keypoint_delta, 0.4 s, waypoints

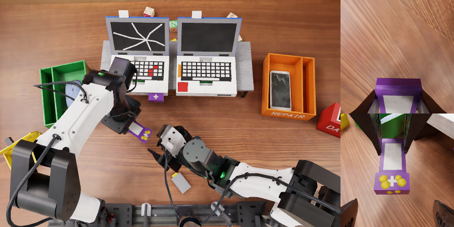R -46 806 180, -75 45 49, 55 1 84, 73. L -136 813 233, 9 99 -6, 54 0 84, 38. Camera 902, -2 95 31, 100 2 0

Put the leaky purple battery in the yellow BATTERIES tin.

R501501500502500503497500496 L399439440457500507514503564
